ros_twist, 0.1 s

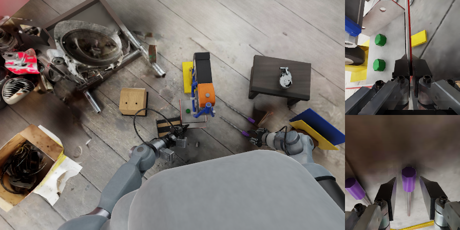R 212 -374 18, 37 32 -87, -65 76 0, 30. L 307 -88 84, 40 -74 -54, -71 11 -69, 4. Camera 102 32 1203, 24 -5 -97, -22 -98 0

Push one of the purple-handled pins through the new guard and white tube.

right_twist: {linear: {x: -0.002, y: -0.005, z: 0.004}, angular: {x: 0.00, y: 0.00, z: 0.00}}
right_gripper: {position: 0.031}
left_twist: {linear: {x: -0.011, y: -0.083, z: 0.005}, angular: {x: 0.00, y: 0.00, z: 0.00}}
left_gripper: {position: 0.000}
